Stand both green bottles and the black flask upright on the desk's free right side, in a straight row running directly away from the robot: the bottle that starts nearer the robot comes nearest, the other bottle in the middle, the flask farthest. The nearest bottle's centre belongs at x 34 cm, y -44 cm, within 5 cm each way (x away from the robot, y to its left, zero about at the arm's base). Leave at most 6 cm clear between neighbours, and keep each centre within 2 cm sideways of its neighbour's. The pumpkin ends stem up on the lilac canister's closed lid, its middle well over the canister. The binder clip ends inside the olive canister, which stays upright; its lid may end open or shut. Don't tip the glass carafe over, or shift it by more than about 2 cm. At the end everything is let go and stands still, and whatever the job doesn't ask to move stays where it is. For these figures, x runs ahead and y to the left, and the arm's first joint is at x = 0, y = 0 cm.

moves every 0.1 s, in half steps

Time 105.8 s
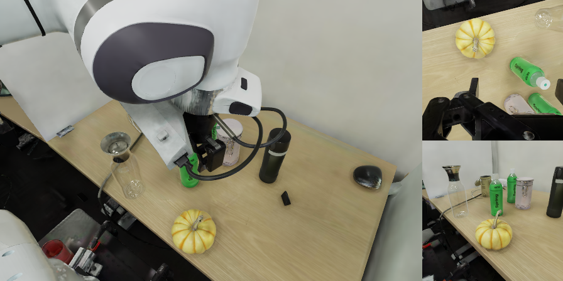C549 R491599331483598512439481577088e401541260

R497510512500500500470
R496518526498500498470
R492536552497500495471
R489550575495500493488
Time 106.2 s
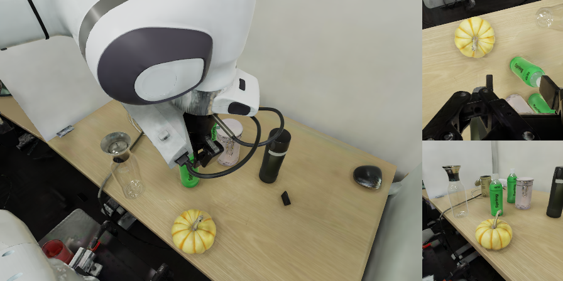C549 R491602334484598511438482577058e401541261

R483570603494502490500
R479584618492502488500
R478590624491504488500
R477592622489504487500
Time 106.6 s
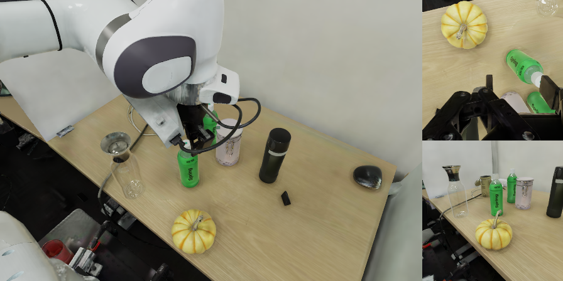C549 R488614350490599506437489577058e404539266

R481584611491504488500
R485576601491502488500
R491566584492502488500
R494558572494502490500
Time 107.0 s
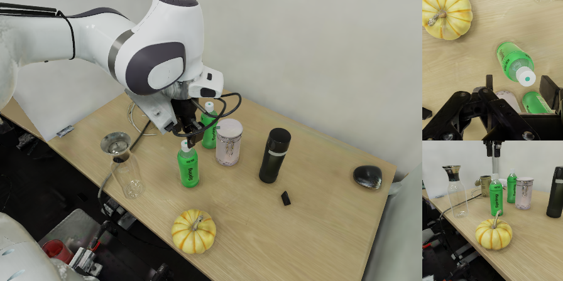C549 R485626366495600503437495578058e409537275

R498548555494502490500
R500540545496502491500
R501530531496502491500
R503522521497502493500
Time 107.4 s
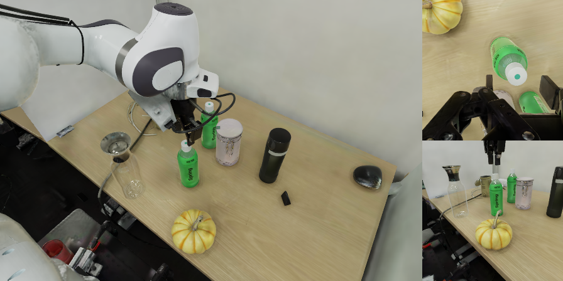C549 R484633372497600501437497578058e412537280

R504510511497502493500
R505504505497502493500
R503498503497502493500
R503496503499502494500
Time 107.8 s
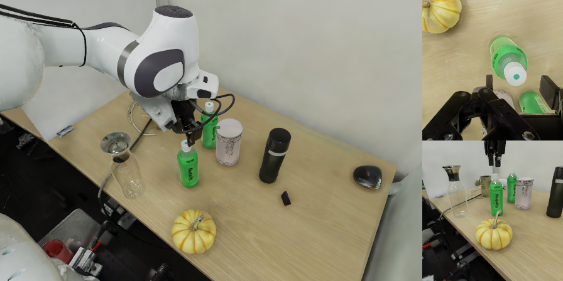C549 R484634373497600500437498578058e413537281

R503496503499502494500
R504496501499502494500
R502498500
hold
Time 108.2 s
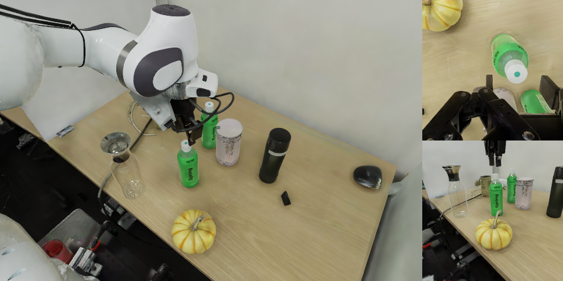C549 R485634373499600500438499578058e413537281

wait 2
R498498498
R498498498
R498498498
R498498498
R498498498
R498498498
R498498498
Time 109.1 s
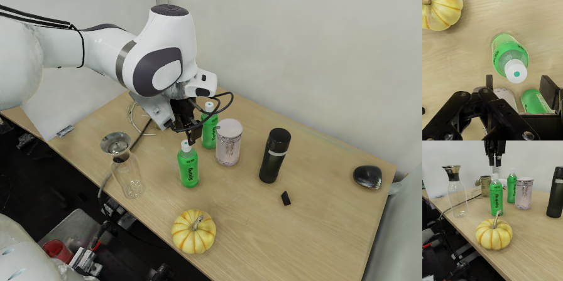C549 R485634374500600500438500578058e413537281

hold
hold
hold
hold
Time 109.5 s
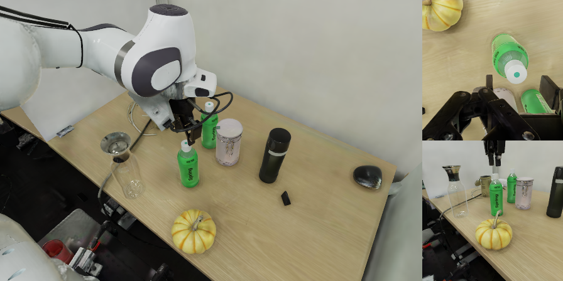C549 R484634373500600500438500578058e412537281

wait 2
R500516502
R499532504
R499548506
R498558508
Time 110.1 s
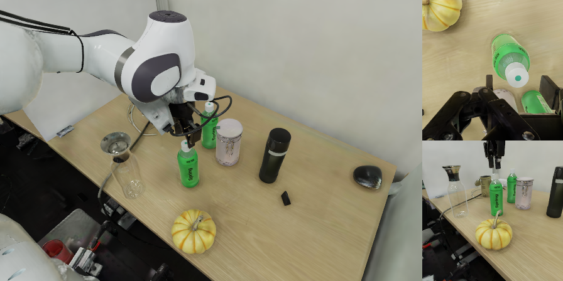C549 R484637373500600501438500578058e412537281

R500558510
R501556515
R503548515
R504540517
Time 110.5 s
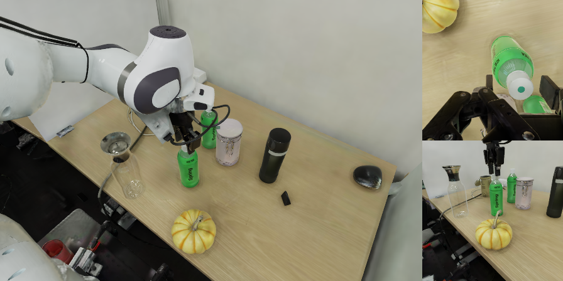C549 R484644373501600501438500578058e414537282

R505530515
R503522513
R504516511
R504512511
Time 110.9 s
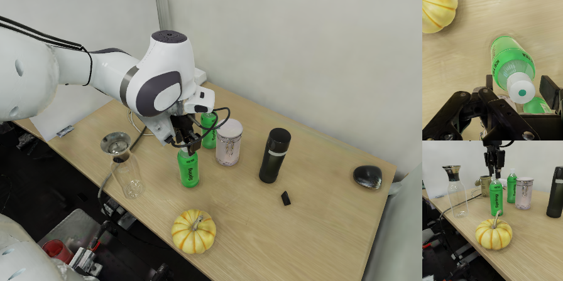C549 R484646374501600501438500578058e414537283

R504510511
R504510511
R502508511497500503460
R504506509498500502460
R504502509500500502460
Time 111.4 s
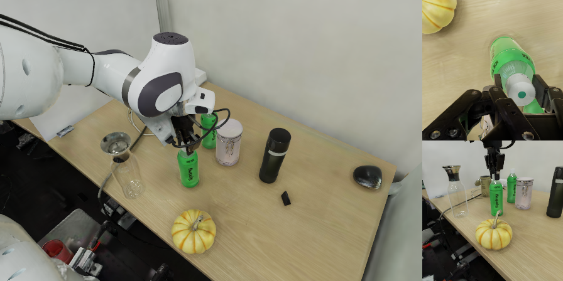C549 R484648374500600500438500578035e415537285

R503498507500502502460
R502496502500502502471
R498498500500500502471
R497496497500500502471
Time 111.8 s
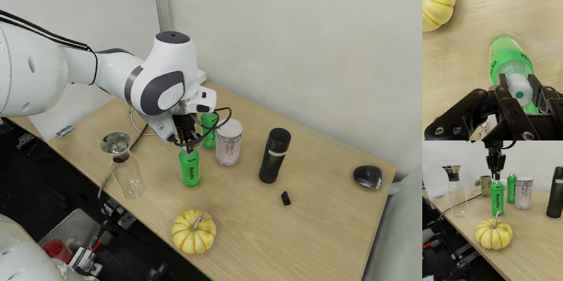C549 R485648375500600500438500578030e416537286

R497496497
R497496497
R497496497
R497498497
R498482498
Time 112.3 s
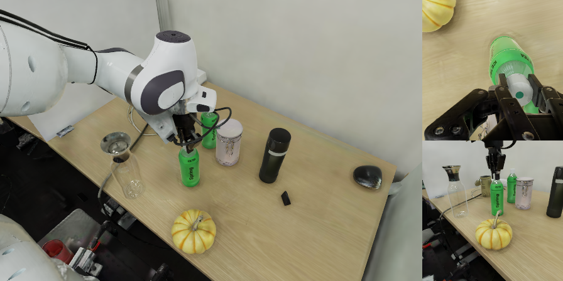C549 R484647375500600499438500578030e416537286

R498466498
R512440484
R521420470
R544402440
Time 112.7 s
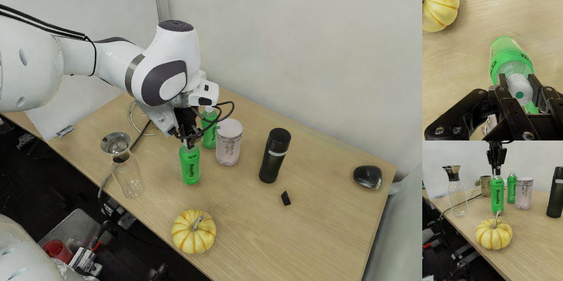C549 R486641374498600499439500579030e416537285

R564392416
R587404386
R601422369
R608454356
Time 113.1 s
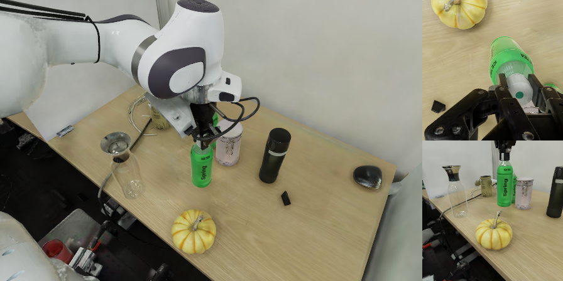C549 R498627360497600501439498580030e413537279

R612478351499496496490
R610498351497496495490
R610508351497496495490
R607522354497496495490
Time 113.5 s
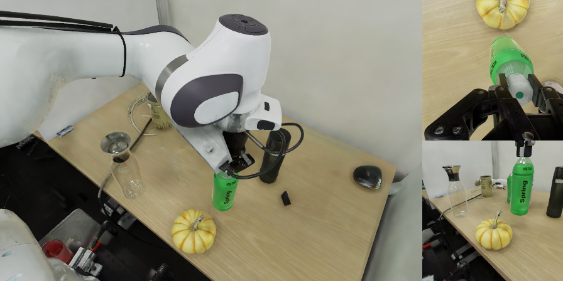C549 R514626338497600502440497580030e414537276

R610532357497494495490
R614544360495494495490
R617552363495494495490
R614554370493496494490
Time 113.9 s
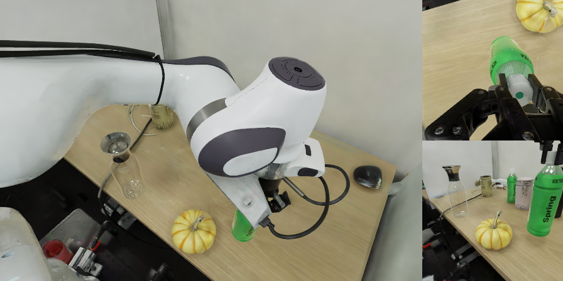C549 R528631317498600502440497580030e419537277

R610554377493496494490
R600548392495496497490
R591544404497496497490
R580540420
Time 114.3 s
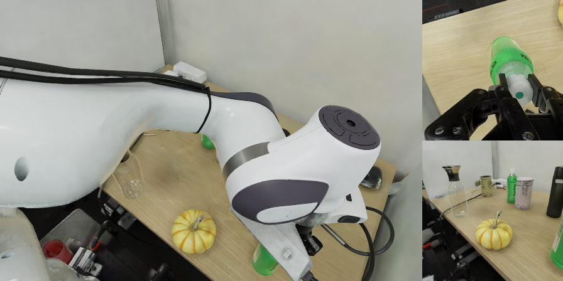C549 R540637300498600499439499579030e427538281

R573538430
R562536444
R553534455
R540532470
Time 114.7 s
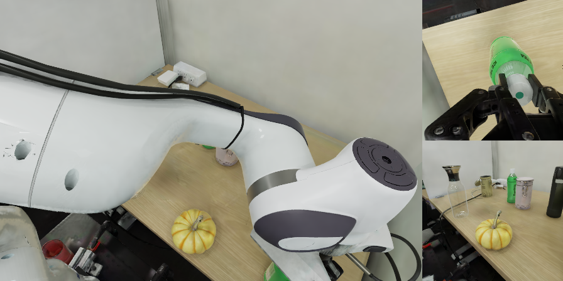C549 R547642292498600499439500579030e434540285

R528530484
R520522492
R515514495503498495490
R513508495503498495490
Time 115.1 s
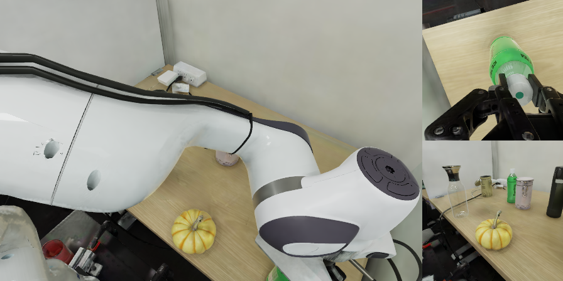C549 R549645291497600498439500579030e437540287

R512504494505498495490
R511504496505498497490
R511504496505496497490
R510504494
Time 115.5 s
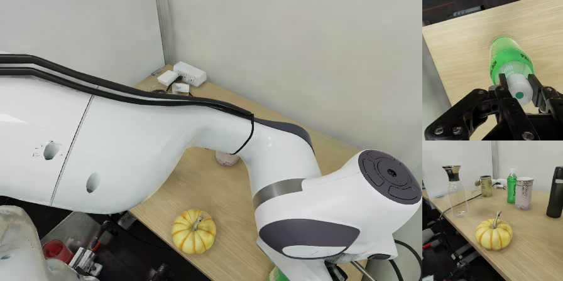C549 R550645291498600500438499579030e437540287

R507506495
R503504497
hold
hold
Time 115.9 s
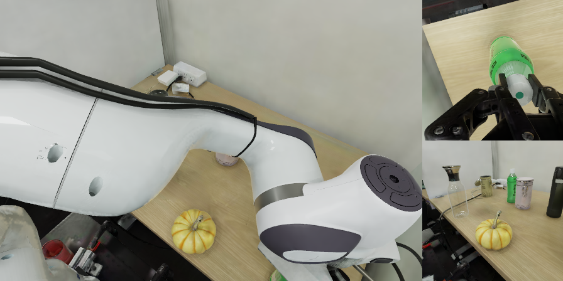C549 R550645290499600500438499578030e437541287

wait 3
R500504502
R500510500
R500514500
R500518498
R498516498
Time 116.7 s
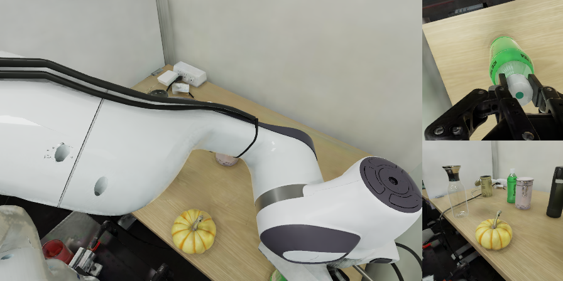C549 R551646290499600500438499578030e438541287

R497512497
R497506497500502500529
R494504499500502500529
R494502499500502498529
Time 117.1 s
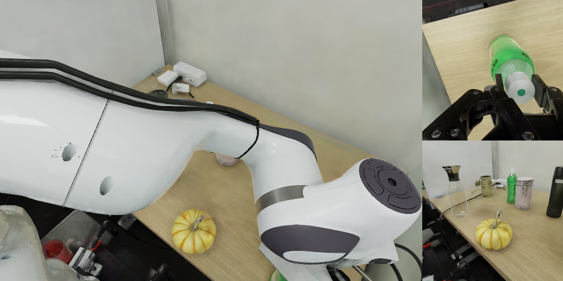C549 R551647290499600500438500578045e438541288

R494502499500502498520
R494502499500502500507
R494500501
R496496501
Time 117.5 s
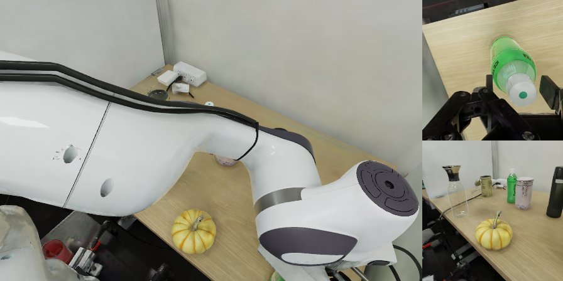C549 R551648290499600500438500578058e438541288

R496496501
R496496501
R496496501
R496496501
R496496501
R496480501
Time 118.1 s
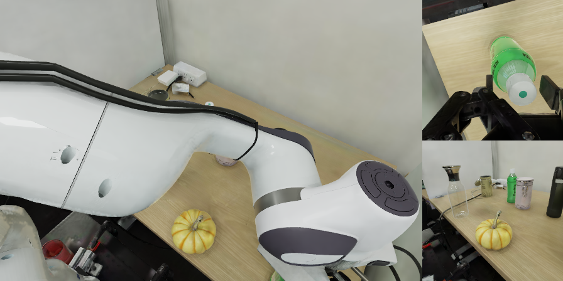C549 R551648290499600500438500579058e438541287

R496464501
R495434505
R492408508
R483390537
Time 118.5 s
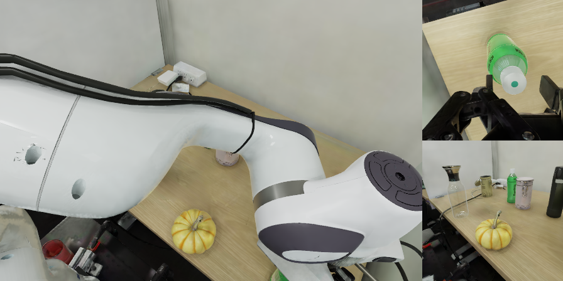C549 R550640291500600503439498579058e434540285

R475382564494496501500
R460398604494496501500
R450418632492496500500
R442450649491498502500
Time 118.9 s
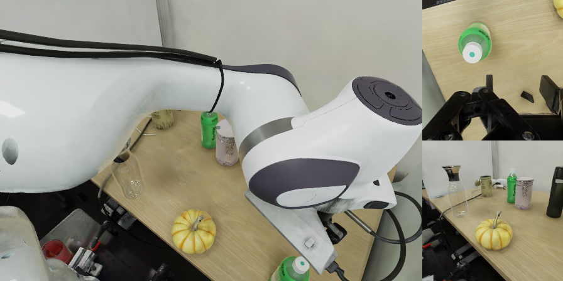C549 R545626304500600504439497579058e428538282

R440474655489498502500
R440496655489498502500
R441508653489498502500
R439518650492498500500
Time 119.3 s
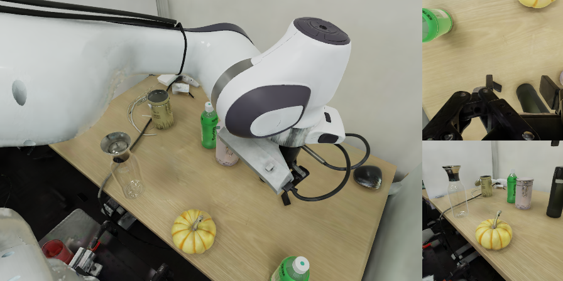C549 R535622331499600504439497579058e425538284

R441522651492498500500
R445526654492498498500
R450532659492498498500
R455536664494500499500
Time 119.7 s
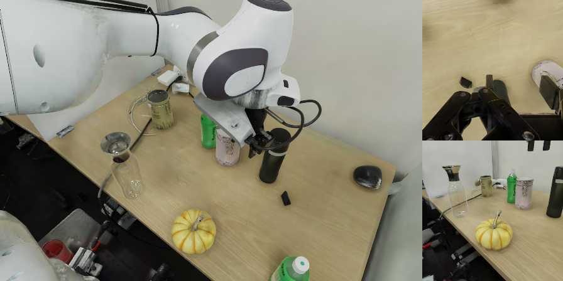C549 R522624357499600502438498578058e425538288

R460540669
R465540673
R466540679
R468538675
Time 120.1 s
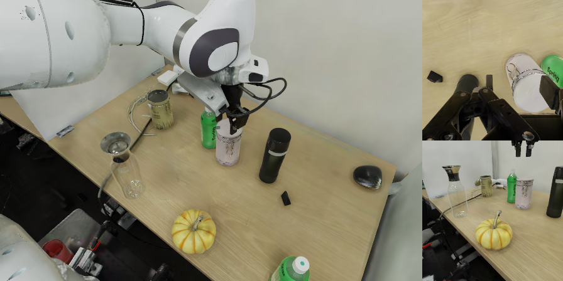C549 R512627380500600501438500578058e427539296

R469538671
R474538658
R477536647
R481536629
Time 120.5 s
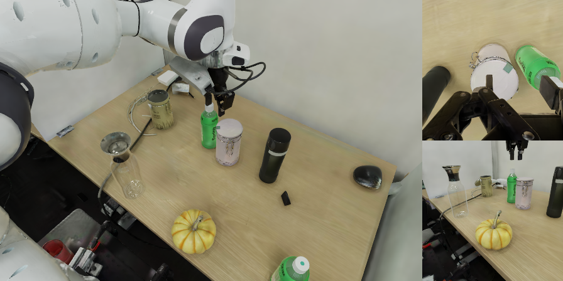C549 R506631401501600501438500578058e431543307

R484534617
R488532600
R491532586
R495530569
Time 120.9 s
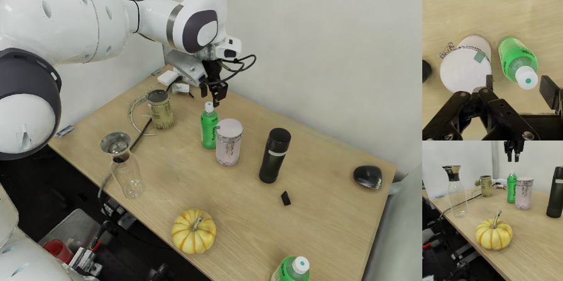C549 R502633413501600501438500579058e433546314

R496530554
R499526539
R502522527
R501518521
